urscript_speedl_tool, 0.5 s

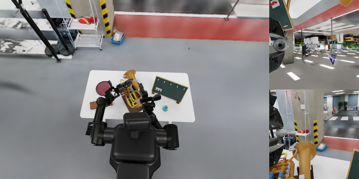R 37 1095 619, -25 34 90, 6 94 -34, 41. L -27 1116 688, 79 0 61, 2 -100 -3, 29. Camera 1415, -1 88 47, 100 1 0

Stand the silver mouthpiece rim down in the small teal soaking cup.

speedl(in_tool([0.002, -0.007, 0.057, 0.01, 0.02, 0.03]), a=5) # right
rq_move(170) # right
speedl(in_tool([0.002, 0.002, 0.000, 0.00, 0.00, 0.00]), a=5) # left
rq_move(207) # left
